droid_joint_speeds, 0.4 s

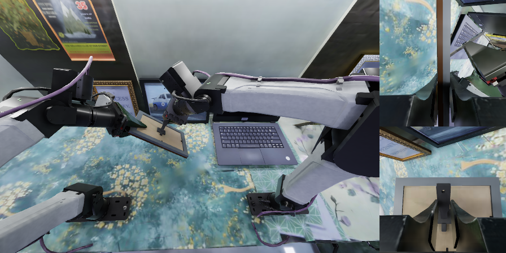R joints 57 99 82 -30 16 70, 268 76 184, 59 40 -70, -13 -81 -57, 19. L joints -10 54 47 -43 28 -56, 213 164 199, 48 -57 -67, 36 -57 74, 14. Camera -72 11 555, 63 -3 -78, -3 -100 1

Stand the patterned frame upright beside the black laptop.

[0.00, 0.02, 0.01, -0.02, 0.01, 0.00, 0.45, 0.01, -0.01, 0.00, 0.03, 0.05, 0.01, 1.00]
